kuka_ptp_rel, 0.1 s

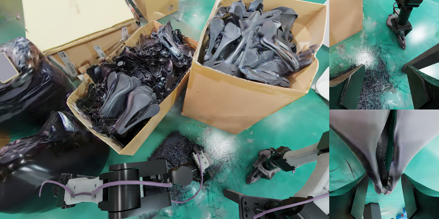R joints -44 189 81 18 12 -2, 138 -511 35, -14 -14 -98, -66 -72 20, 54. L joints -77 144 47 78 -13 -18, 136 -138 371, 42 -86 -30, -84 -50 23, 70. Camera 96 10 1063, 37 9 -93, 10 -99 -5

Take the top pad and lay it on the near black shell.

R: PTP_REL {A1 0.11, A2 -0.10, A3 0.05, A4 -0.19, A5 0.12, A6 0.18}
R: GRIP(76.5)
L: GRIP(69.2)
